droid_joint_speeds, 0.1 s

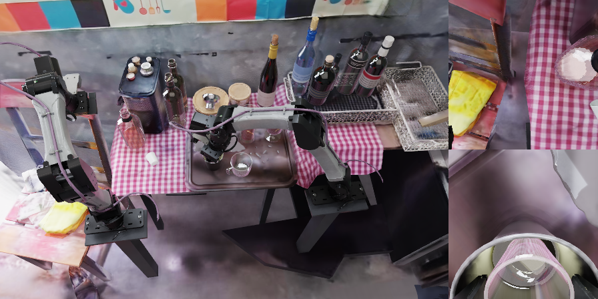R joints 68 125 106 -60 4 16, 186 34 86, 15 15 -98, 78 -62 2, 47. L joints 13 75 92 -80 6 11, 276 446 297, 45 0 -89, 1 -100 1, 90. Camera -446 76 1081, 54 -7 -84, -13 -99 0

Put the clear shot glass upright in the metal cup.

[0.00, 0.00, -0.01, 0.01, 0.06, 0.01, 0.91, -0.11, -0.06, -0.11, 0.05, -0.07, -0.13, 0.03]
